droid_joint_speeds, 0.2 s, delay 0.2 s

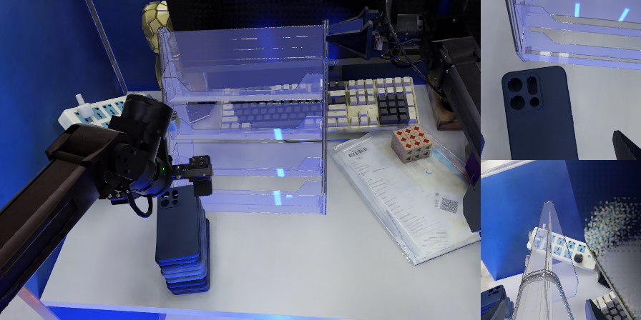R joints 9 159 166 0 -78 23, 579 -44 300, 6 100 1, 95 -5 -31, 59. L joints -18 77 72 -56 -7 -20, 320 224 201, 50 -2 -87, 7 -100 6, 88. Camera -121 2 766, 65 15 -74, 9 -99 -12

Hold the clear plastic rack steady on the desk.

[0.03, 0.00, -0.01, -0.01, 0.06, -0.03, 0.34, 0.08, 0.33, 0.34, -0.36, 0.11, -0.05, 0.00]
